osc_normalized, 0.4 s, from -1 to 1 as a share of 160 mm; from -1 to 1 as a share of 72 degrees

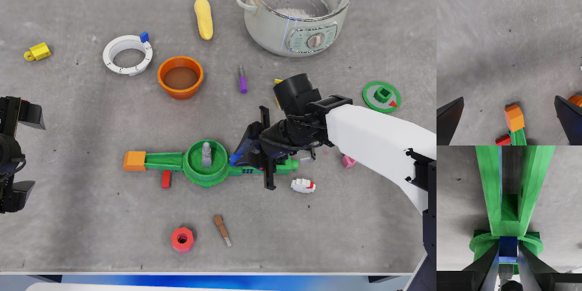R 319 -40 49, -1 63 -77, -100 -2 0, 16. L 258 301 162, 43 -2 -90, 90 -12 43, 87. Camera 4 -1 706, 46 0 -89, 3 -100 2

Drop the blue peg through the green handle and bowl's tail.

[-0.001, 0.001, 0.002, 0.000, 0.000, 0.000, 1.00, 0.000, 0.000, 0.000, 0.000, 0.000, 0.000, -1.00]
